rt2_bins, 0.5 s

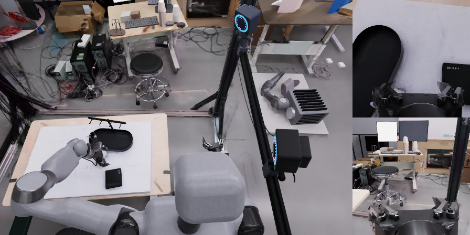R 535 -208 136, 95 15 -27, 16 -99 2, 88. L 455 431 70, 22 -25 -94, -96 -25 -16, 88. Camera -107 46 1307, 56 -4 -83, -7 -100 0

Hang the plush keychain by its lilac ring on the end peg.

0 128 128 128 128 128 128 0 155 149 154 172 165 70 0
